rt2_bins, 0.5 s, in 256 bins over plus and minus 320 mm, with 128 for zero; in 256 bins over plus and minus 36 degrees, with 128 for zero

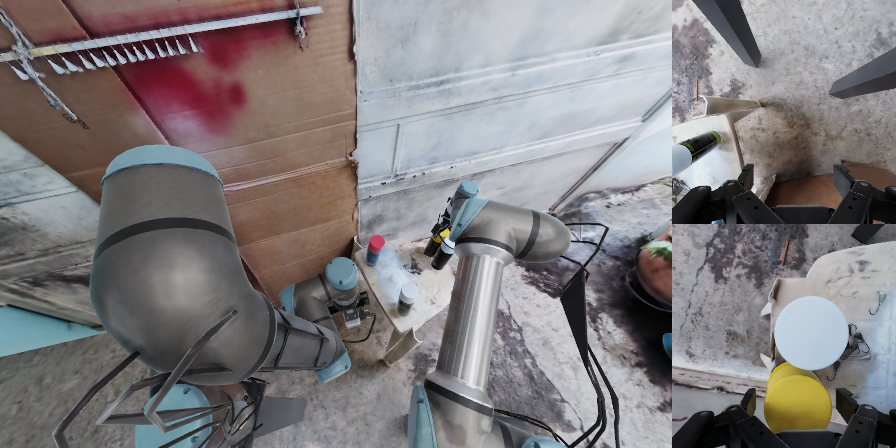R 780 -371 151, -3 7 -100, -53 84 8, 87. L 313 42 354, 0 0 -100, -34 94 0, 88. Camera 72 -10 1213, 56 12 -82, 11 -99 -7

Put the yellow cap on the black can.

0 128 128 126 128 128 128 0 128 128 128 128 128 128 0
